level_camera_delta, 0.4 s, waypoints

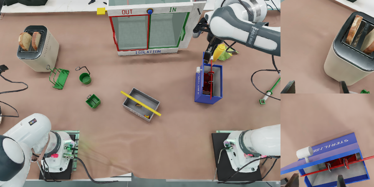R 335 735 447, 8 97 -24, 53 16 83, 55. L -729 764 393, -16 76 63, 87 -19 45, 63. Camera 1037, -1 94 33, 100 1 0

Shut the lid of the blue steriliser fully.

R486500488510477500501 L452527476492500498501
